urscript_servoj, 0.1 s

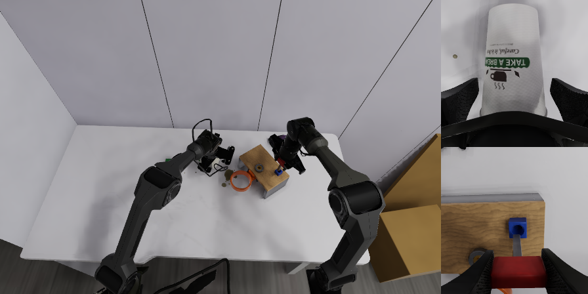R joints 14 103 -85 -1 70 72, 367 -212 165, 6 2 -100, -85 -52 -6, 40. L joints -33 138 -111 13 51 73, 474 47 40, 31 0 -95, 89 -36 29, 99. Camera -116 30 977, 56 -2 -83, -2 -100 1
servoj([0.2470, 1.7979, -1.4781, -0.0220, 1.2235, 1.2622]) # right
rq_move(153) # right
servoj([-0.5746, 2.4106, -1.9332, 0.2246, 0.8856, 1.2683]) # left
rq_move(2) # left

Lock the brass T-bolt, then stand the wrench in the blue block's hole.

servoj([0.2365, 1.7998, -1.4615, -0.0224, 1.2030, 1.2519]) # right
rq_move(168) # right
rq_move(0) # left
